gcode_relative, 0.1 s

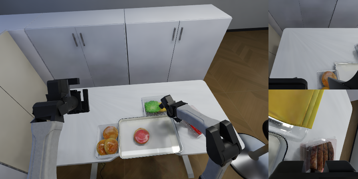R 364 -294 61, 41 -52 -75, 30 -70 65, 9. L 340 286 294, 74 -1 -68, -1 -100 1, 74. Camera -63 48 824, 68 -4 -73, -9 -100 -3

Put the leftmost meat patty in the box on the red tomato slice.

T1 G91 G1 X-0.5 Y0.4 Z1.6 A0.0 B0.0 C0.0 S7.3
